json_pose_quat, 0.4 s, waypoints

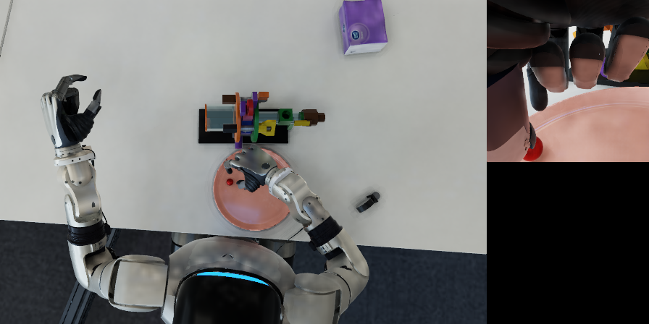R 200 18 38, -35 36 -86, -70 -71 -1, 23, tips -12 -79 124, -13 -115 123, -1 -82 78, 13 -84 74, 29 -88 66. L 305 279 266, 80 -60 3, 49 67 56, 25, tips 21 71 133, 19 108 131, 20 80 83, 32 82 74, 44 86 63. Camera 132 -11 899, 12 2 -99, 13 -99 0
{"right": {"position": [0.200, 0.018, 0.038], "rotation": [0.103, -0.893, 0.366, 0.240], "gripper": 0.023, "thumb": [-0.012, -0.079, 0.124], "index": [-0.013, -0.115, 0.123], "middle": [-0.001, -0.082, 0.078], "ring": [0.013, -0.084, 0.074], "little": [0.029, -0.088, 0.066]}, "left": {"position": [0.305, 0.279, 0.266], "rotation": [0.716, 0.407, 0.566, -0.018], "gripper": 0.025, "thumb": [0.021, 0.071, 0.133], "index": [0.019, 0.108, 0.131], "middle": [0.020, 0.080, 0.083], "ring": [0.032, 0.082, 0.074], "little": [0.044, 0.086, 0.063]}}

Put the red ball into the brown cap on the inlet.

{"right": {"position": [0.188, 0.029, 0.012], "rotation": [0.098, -0.895, 0.362, 0.242], "gripper": 0.028, "thumb": [-0.011, -0.080, 0.124], "index": [-0.012, -0.114, 0.123], "ring": [0.013, -0.084, 0.073]}, "left": {"gripper": 0.026, "thumb": [0.021, 0.072, 0.133], "middle": [0.020, 0.080, 0.082]}}
